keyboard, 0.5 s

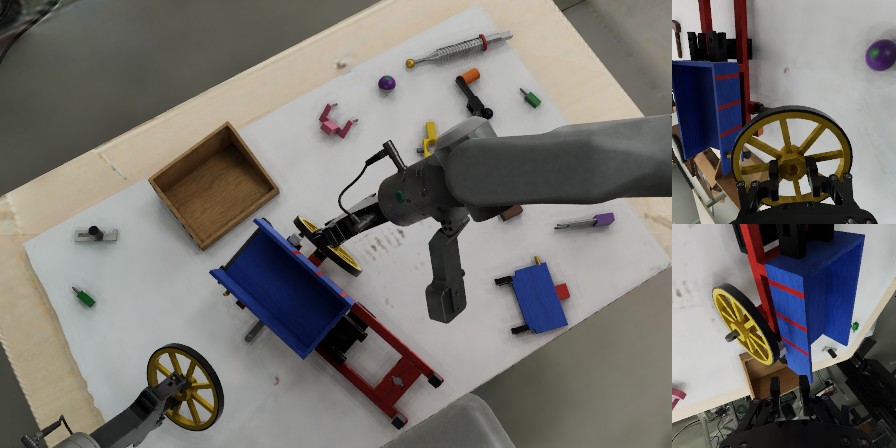R -8 875 278, -55 83 2, -65 -41 -64, 18. L -198 941 89, 50 68 54, -44 74 -51, 26. Camera 1038, 0 95 31, 100 0 0

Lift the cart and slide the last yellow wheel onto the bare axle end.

R> a19 r6 s17 i8 l18 x1 L> d22 f6 w24 i11 q3 l16 x14
